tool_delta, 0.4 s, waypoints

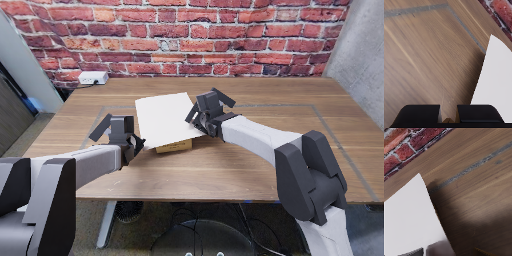R 14 538 539, -12 55 82, 84 50 -21, 74. L -207 556 450, -26 61 75, 63 -49 61, 0. Camera 610, -1 72 70, 100 1 0

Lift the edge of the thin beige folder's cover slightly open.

R508480488503499502500 L503515495497497499500
